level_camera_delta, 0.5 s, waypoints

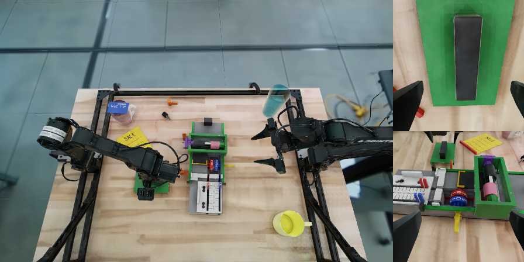R 206 743 268, -85 53 -2, -2 0 100, 81. L -197 881 196, -16 99 0, -3 0 -100, 80. Camera 937, -1 91 42, 100 1 0

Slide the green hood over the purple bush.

R500500500500500500501 L524487500499500447501
